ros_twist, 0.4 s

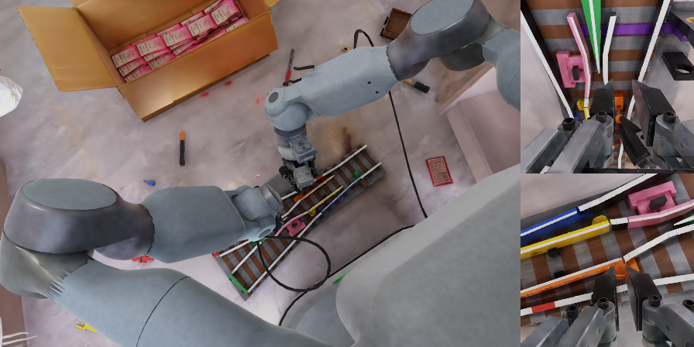R 265 -10 57, -49 11 -86, 21 98 0, 10. L 253 90 102, 1 -24 -97, 100 5 0, 16. Camera 151 199 1089, 21 -14 -97, -55 -84 0

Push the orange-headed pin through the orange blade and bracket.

right_twist: {linear: {x: -0.001, y: 0.001, z: -0.005}, angular: {x: 0.00, y: 0.00, z: 0.00}}
right_gripper: {position: 0.000}
left_twist: {linear: {x: 0.000, y: 0.000, z: 0.000}, angular: {x: 0.00, y: 0.00, z: 0.00}}
left_gripper: {position: 0.017}
